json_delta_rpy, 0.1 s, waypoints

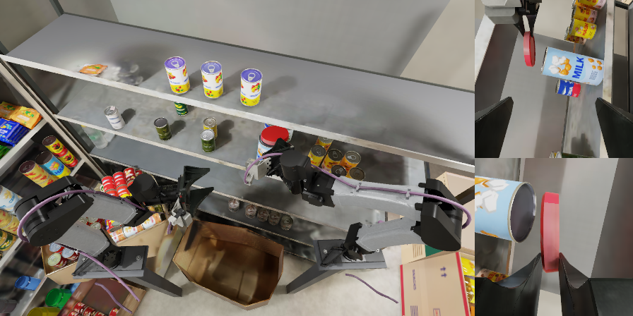R 300 -162 545, 91 32 -27, 25 9 96, 16. L 196 73 487, 8 -100 3, -25 -5 -97, 87. Camera -187 -7 1199, 55 -2 -83, -3 -100 0

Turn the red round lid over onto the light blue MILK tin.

{"right": {"position": {"x": 13.3, "y": 6.2, "z": -11.6}, "rotation": {"roll": -1.1, "pitch": 0.4, "yaw": 0.8}, "grip": 0.00}, "left": {"position": {"x": 0.0, "y": 0.0, "z": -0.2}, "rotation": {"roll": 0.1, "pitch": 0.0, "yaw": -0.2}}}
